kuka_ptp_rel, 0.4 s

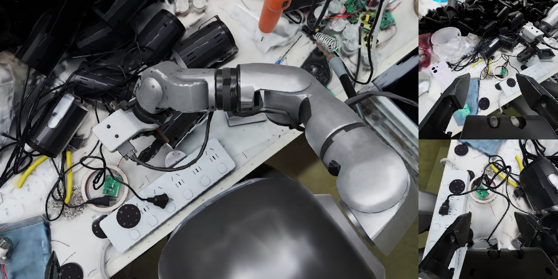R joints -65 -15 58 21 16 32 50, 267 90 87, -9 63 -77, 99 17 2, 76. L joints 20 40 74 -51 -16 74 -81, 164 278 231, 76 -31 -57, -37 -93 1, 80. Camera 101 14 761, 14 -9 -99, -53 -85 0

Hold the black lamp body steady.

R: PTP_REL {A1 -1.44, A2 -10.68, A3 1.28, A4 -5.07, A5 -0.53, A6 -0.23, A7 6.32}
R: GRIP(76.2)
